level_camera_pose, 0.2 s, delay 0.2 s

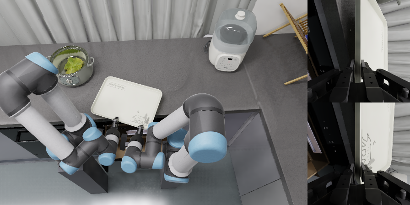R -69 1164 518, 15 49 86, 15 -87 47, 10. L -214 1166 569, 2 42 91, 14 -90 41, 11. Camera 1917, 0 86 51, 100 0 0
R483791379515549586515413547010 L446791392502542591514410541011

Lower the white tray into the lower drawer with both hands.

R483782381512557581516418555000 L447783393499550587515415550001
